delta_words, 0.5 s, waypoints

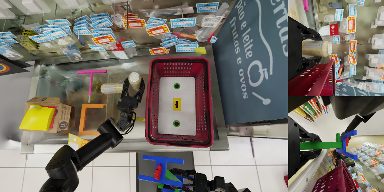R 18 744 -201, -98 2 18, 17 41 90, 29. L -140 742 281, 21 6 98, 98 1 -21, 65. Camera 882, -13 96 24, 99 13 0

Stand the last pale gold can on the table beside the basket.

R right 0 tipaway 0 close 29 L right 1 down 19 tipaway 0 close 41
